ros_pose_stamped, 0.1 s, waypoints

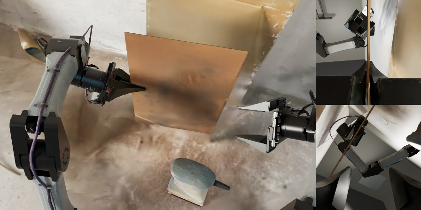R 358 -129 256, 13 86 -49, -79 -21 -58, 66. L 378 137 255, 11 -94 -34, 99 11 3, 2. Camera 3 -18 1029, 40 12 -91, 28 -96 0
right_pose: {position: {x: 0.3578, y: -0.1285, z: 0.2559}, orientation: {x: -0.758, y: 0.411, z: 0.174, w: 0.475}}
right_gripper: {position: 0.0664}
left_pose: {position: {x: 0.3780, y: 0.1370, z: 0.2554}, orientation: {x: 0.553, y: 0.603, z: -0.377, w: 0.435}}
left_gripper: {position: 0.0020}

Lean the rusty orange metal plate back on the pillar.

right_pose: {position: {x: 0.3819, y: -0.1228, z: 0.2680}, orientation: {x: -0.639, y: 0.535, z: 0.311, w: 0.457}}
right_gripper: {position: 0.0659}
left_pose: {position: {x: 0.3709, y: 0.1390, z: 0.2267}, orientation: {x: 0.571, y: 0.619, z: -0.373, w: 0.390}}
left_gripper: {position: 0.0002}
